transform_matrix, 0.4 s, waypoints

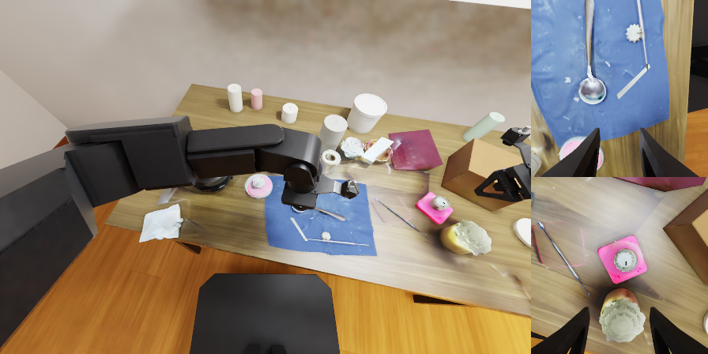R 432 -505 174, 20 5 -98, 24 -97 0, 51. L 410 -69 137, -5 -17 -98, -96 27 0, 33. Base. Camera 216 27 579, 51 -2 -86, 1 -100 2
right matrix: 0.949 0.243 0.200 0.432 0.238 -0.970 0.048 -0.505 0.206 0.002 -0.979 0.174; gripper: 0.051
left matrix: -0.265 -0.963 -0.052 0.410 -0.948 0.270 -0.170 -0.069 0.178 0.004 -0.984 0.137; gripper: 0.033
base: 0.000 0.000 0.000

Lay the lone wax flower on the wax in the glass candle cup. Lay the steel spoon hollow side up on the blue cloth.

right matrix: 0.949 0.243 0.200 0.432 0.239 -0.970 0.048 -0.505 0.206 0.002 -0.979 0.175; gripper: 0.052
left matrix: -0.265 -0.963 -0.049 0.410 -0.948 0.270 -0.171 -0.069 0.178 0.001 -0.984 0.139; gripper: 0.034
